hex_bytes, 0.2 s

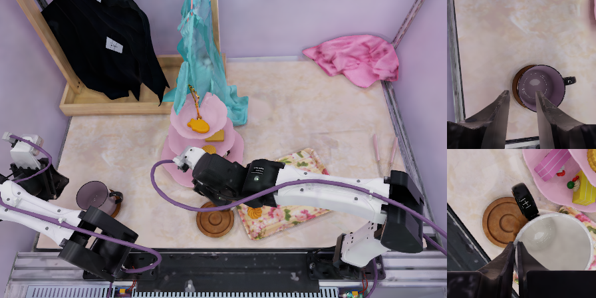R -62 786 324, -50 77 38, 57 -4 82, 5. L -453 749 358, 14 60 79, 99 -8 -11, 29. Camera 954, -4 86 50, 100 5 0

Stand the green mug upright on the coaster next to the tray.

80A7E68057FE804808FFF800800800800800800A98
